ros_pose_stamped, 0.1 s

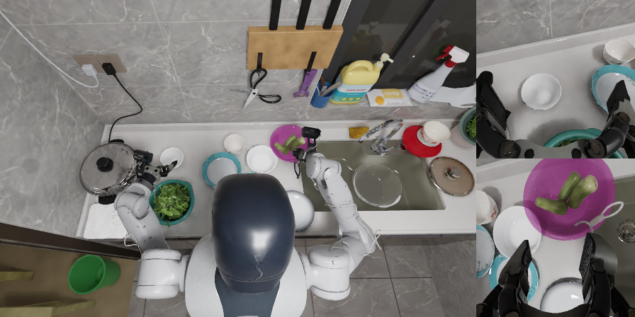R 489 -263 432, 68 10 -73, -7 -98 -20, 61. L 456 341 460, 92 -27 -28, -28 -96 2, 121. Camera -2 10 1401, 43 1 -90, -1 -100 -1
right_pose: {position: {x: 0.4887, y: -0.2626, z: 0.4322}, orientation: {x: -0.927, y: 0.068, z: -0.361, w: 0.079}}
right_gripper: {position: 0.0609}
left_pose: {position: {x: 0.4560, y: 0.3406, z: 0.4599}, orientation: {x: 0.794, y: -0.105, z: 0.591, w: 0.093}}
left_gripper: {position: 0.1206}

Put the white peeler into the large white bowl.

right_pose: {position: {x: 0.5174, y: -0.2902, z: 0.4164}, orientation: {x: -0.944, y: 0.164, z: -0.273, w: 0.088}}
right_gripper: {position: 0.0469}
